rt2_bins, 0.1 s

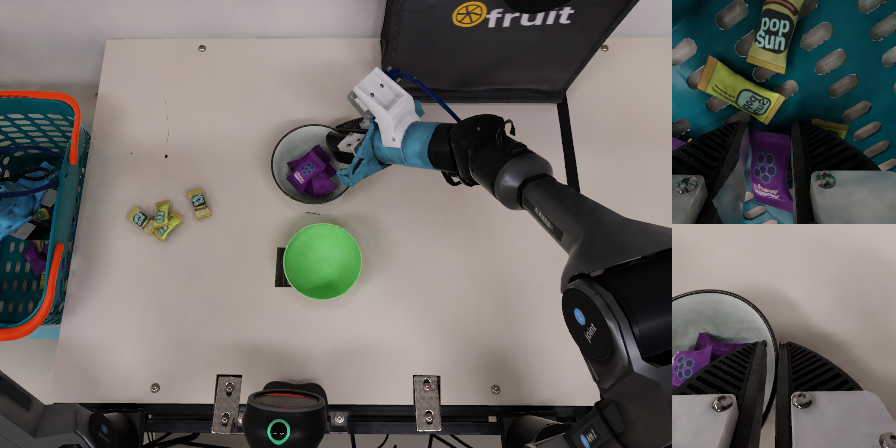R 429 -23 202, 39 65 -65, 76 -63 -18, 7. L 355 509 18, 7 6 -100, 85 -52 3, 27. Camera 109 -25 847, 27 1 -96, 0 -100 -1

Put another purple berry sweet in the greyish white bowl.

0 128 128 128 128 128 128 255 129 129 127 128 128 128 148
